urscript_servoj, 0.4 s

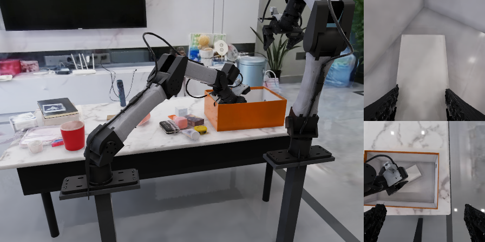R joints -14 76 100 -83 -7 -12, 277 -355 313, 51 1 -86, -1 -100 -1, 94. L joints -57 153 132 -25 4 4, 357 -259 31, 31 -62 -72, -89 -46 1, 48. Camera -694 234 456, 90 -20 -38, -22 -97 -1
servoj([-0.2528, 1.3294, 1.7377, -1.4560, -0.1262, -0.2055]) # right
rq_move(0) # right
servoj([-0.9978, 2.6618, 2.3002, -0.4448, 0.0660, 0.0627]) # left
rq_move(124) # left

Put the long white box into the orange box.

servoj([-0.9985, 2.6572, 2.2901, -0.4264, 0.0632, 0.0594]) # left
rq_move(244) # left
